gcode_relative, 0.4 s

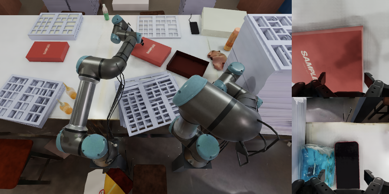R 349 -440 83, 1 -3 -100, 0 100 -3, 87. L 922 90 54, 16 -51 -85, 60 73 -33, 87. Camera -171 19 984, 51 1 -86, 1 -100 -1

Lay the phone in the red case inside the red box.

T1 G91 G1 X-5.8 Y1.8 Z-2.6 A0.2 B0.0 C1.0 S87.6
T2 G91 G1 X0.0 Y0.0 Z0.0 A0.0 B0.0 C0.0 S87.6
